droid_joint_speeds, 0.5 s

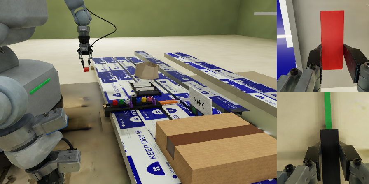R joints 83 -56 -154 96 23 -39 -7, 217 -346 22, 29 7 -95, 22 -97 0, 22. L joints -6 14 105 -89 -6 -16 25, 68 554 142, 4 -20 -98, -98 -20 0, 28. Camera 379 -722 448, 1 94 -34, 100 -1 0

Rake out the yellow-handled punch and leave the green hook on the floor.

[0.44, 0.22, -0.43, -0.14, 0.20, -0.07, 0.06, 1.00, 0.00, 0.00, 0.00, 0.00, 0.00, 0.00, 0.00, 0.85]
